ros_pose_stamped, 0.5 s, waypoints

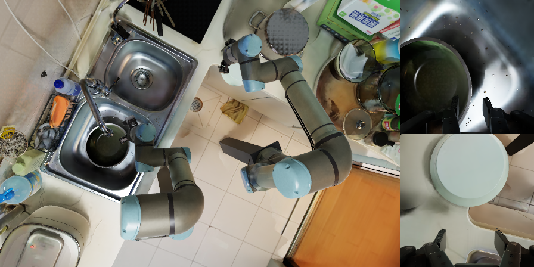R 552 -200 298, 4 6 -100, -81 59 0, 68. L 398 315 114, 0 28 -96, 0 -96 -28, 35. Camera 474 201 1553, -14 -14 -98, -39 -90 19
right_pose: {position: {x: 0.5520, y: -0.2003, z: 0.2984}, orientation: {x: -0.451, y: 0.892, z: 0.016, w: 0.031}}
right_gripper: {position: 0.0679}
left_pose: {position: {x: 0.3976, y: 0.3146, z: 0.1140}, orientation: {x: -0.990, y: 0.000, z: 0.001, w: 0.139}}
left_gripper: {position: 0.0351}

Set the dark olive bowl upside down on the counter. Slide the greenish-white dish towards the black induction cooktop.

right_pose: {position: {x: 0.5499, y: -0.2022, z: 0.2272}, orientation: {x: -0.451, y: 0.892, z: 0.016, w: 0.031}}
right_gripper: {position: 0.0596}
left_pose: {position: {x: 0.3975, y: 0.3339, z: 0.0555}, orientation: {x: -0.990, y: 0.001, z: 0.002, w: 0.140}}
left_gripper: {position: 0.0349}
